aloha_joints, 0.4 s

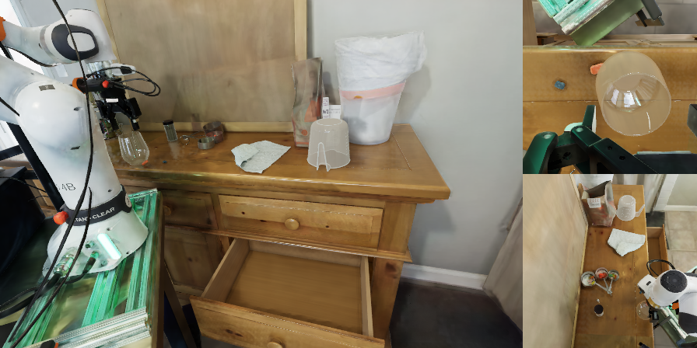R joints 24 -50 62 -154 47 116 -5, 31 365 128, 0 1 -100, -82 58 0, 84. Camera 234 -586 355, 23 85 -47, 95 -31 -10
[0.414, -0.866, 1.085, -2.694, 0.819, 2.017, -0.080, 0.97]

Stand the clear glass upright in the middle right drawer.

[0.388, -0.828, 1.158, -2.719, 0.858, 2.089, -0.095, 0.97]
